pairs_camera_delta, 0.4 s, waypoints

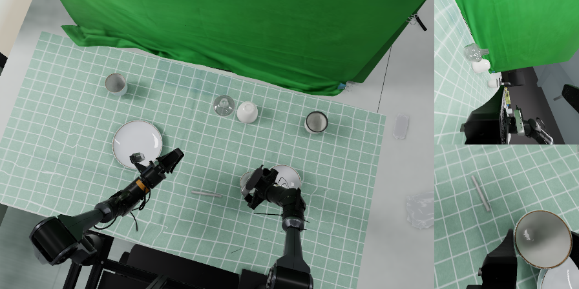R 113 130 1237, -46 -16 87, 57 -81 15, 72. L -118 29 1113, 75 -66 10, 5 -9 -99, 96. Camera 1299, 0 -19 -98

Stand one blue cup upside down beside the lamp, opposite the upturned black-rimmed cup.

R: position x=-13 y=-19 z=-36 rotation rx=-4.2 ry=-5.7 rz=+10.7 grip=-41 | L: position x=+0 y=+0 z=+0 rotation rx=+0.0 ry=+0.0 rz=+0.1 grip=-1
